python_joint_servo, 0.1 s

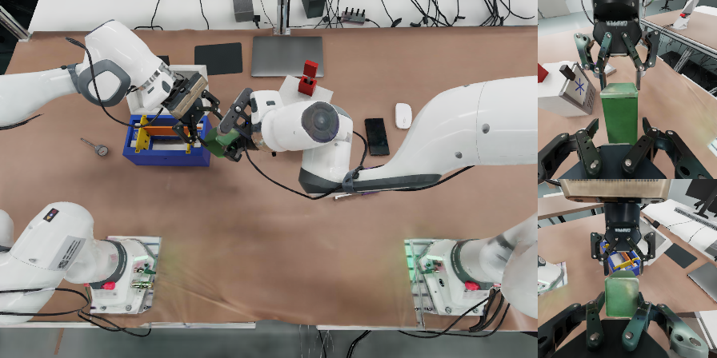R joints 51 16 11 -116 -30 172 27, 322 145 270, 31 55 -78, 88 -48 0, 65. L joints 67 75 -97 -138 42 122 58, 354 205 242, -31 -56 -77, -87 49 -1, 84. Camera -16 32 933, 31 2 -95, 0 -100 -2
right.servo_j([0.893, 0.287, 0.189, -2.030, -0.520, 3.001, 0.477])
right.gripper.move(0.065)
left.servo_j([1.165, 1.316, -1.690, -2.413, 0.736, 2.122, 1.015])
left.gripper.move(0.084)

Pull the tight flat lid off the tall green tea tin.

right.gripper.move(0.024)
left.servo_j([1.149, 1.308, -1.662, -2.426, 0.762, 2.155, 1.001])
left.gripper.move(0.085)
